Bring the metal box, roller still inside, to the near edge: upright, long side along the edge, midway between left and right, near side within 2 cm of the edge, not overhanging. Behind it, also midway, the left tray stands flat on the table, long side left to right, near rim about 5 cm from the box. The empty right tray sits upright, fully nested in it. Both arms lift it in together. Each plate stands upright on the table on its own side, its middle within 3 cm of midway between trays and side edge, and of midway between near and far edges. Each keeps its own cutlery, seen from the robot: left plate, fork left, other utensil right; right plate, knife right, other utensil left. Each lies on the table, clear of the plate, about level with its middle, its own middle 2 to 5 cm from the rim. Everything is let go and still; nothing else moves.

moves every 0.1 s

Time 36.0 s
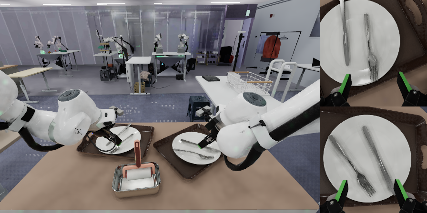C526 R553621396477584549579486560089e601509276 L440623400515588546584514447089e398507280

R502500501498501501460 L498500501499498498460
R504500502497502502460 L496500501498497497460
R507500505493503505460 L491501503495494493460
R510501507491503507460 L489501504493491490460
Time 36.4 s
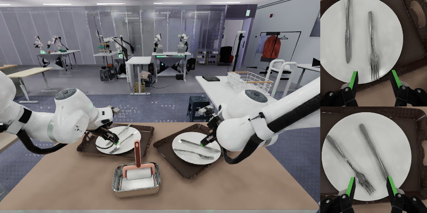C526 R555622397475586545582494557058e603509277 L437623401517589543588505454061e396507281

R512501509489503508460 L486501506492490489460
R512501508489504509471 L487501506493490489468
R511501507488505509482 L487501506493490489478
R511501508489505508493 L487501505492490488487
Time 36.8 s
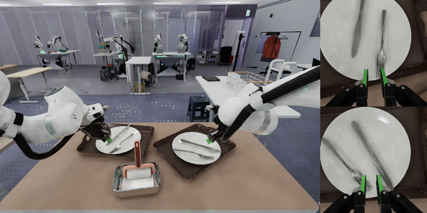C526 R561623400467589532586514550024e605509282 L430624403526589536594485469025e393507283

R512500509489504508500 L487501506492490488500
R511501509489504509500 L487500507493490488500
R512501509489504509500 L487502506493490489500
R512501509489504508500 L487501506492490489500
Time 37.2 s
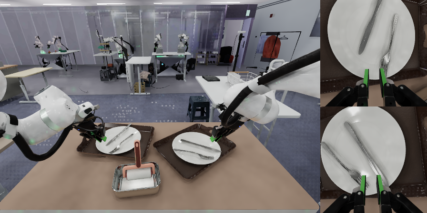C526 R566623403458589520586532540024e604510289 L424624405536588531593467488024e392508286

R512500508489505508500 L487500507492489489500
R513499509489505508500 L486500507493489488500
R513501509489504509500 L486503506493489488500
R513504510489504509500 L485504506493490488500
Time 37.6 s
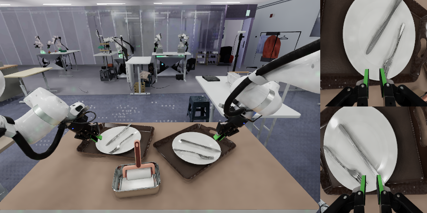C526 R572624406449586508584548526024e602511297 L418625407545584529587450508024e392508290

R514507510489504508500 L484505508493491489500
R513507509490504507500 L485506508494491490500
R509504507493502505500 L489505506496494493500
R507503506496502504500 L493504504497496495500
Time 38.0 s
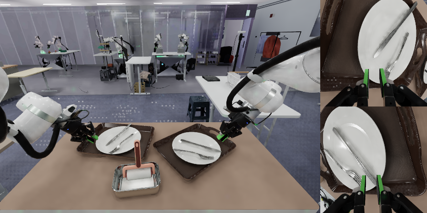C526 R577627409442582500581557515024e600514308 L412627409553580528578441522024e393509296

R505503505496502504500 L493503504497496495500
R506505504496502504500 L492504504497496496500
R506504505496501503500 L494503503497496496500
R505502504497501503500 L496502503498496496500
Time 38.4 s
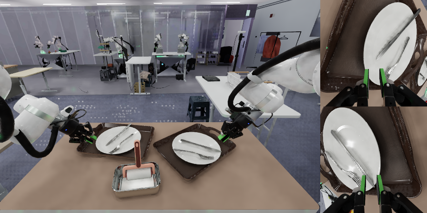C526 R579629410438579497578562509024e599517313 L409629410555578528573438529024e394509299

R505502504497501503500 L494502503498497496500
R506503504496502503500 L494503503498497497500
R503502503497501502500 L496502503498498498500
R501500502 L499501502
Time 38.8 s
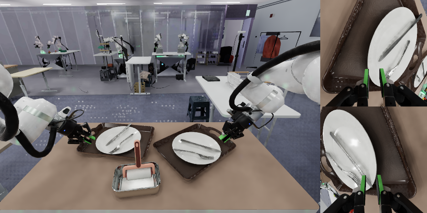C526 R581630411436577495576564505024e599519317 L407630411557577528569436533024e395510301

hold
hold
hold
R498502500 L501503501
R496506500 L502506502
